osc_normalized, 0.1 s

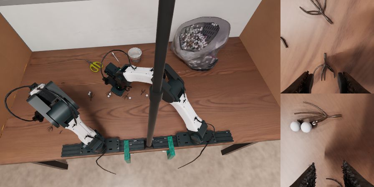R 317 149 41, 16 25 -96, 83 -55 0, 27. L 180 478 53, -7 13 -99, 91 42 -1, 27. Camera -199 43 879, 51 -3 -86, -8 -100 -2

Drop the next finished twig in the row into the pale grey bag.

[0.027, 0.058, -0.004, 0.008, -0.005, 0.030, 0.40, 0.000, 0.000, 0.000, 0.000, 0.000, 0.000, 0.39]
